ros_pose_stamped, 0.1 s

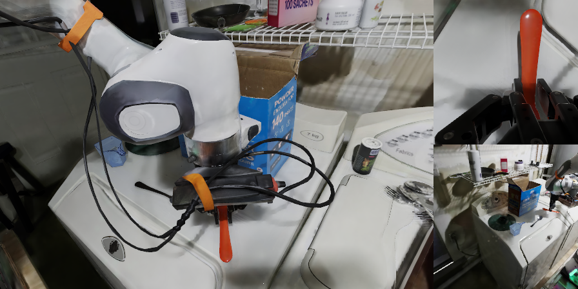R 419 -296 49, 2 0 -100, -66 76 -1, 18. Camera 194 -504 439, 61 55 -57, 63 -78 -9
pose: {position: {x: 0.4193, y: -0.2961, z: 0.0490}, orientation: {x: -0.350, y: 0.937, z: -0.004, w: 0.010}}
gripper: {position: 0.0180}

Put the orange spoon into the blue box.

pose: {position: {x: 0.4117, y: -0.2925, z: 0.0561}, orientation: {x: -0.342, y: 0.940, z: 0.001, w: -0.001}}
gripper: {position: 0.0000}
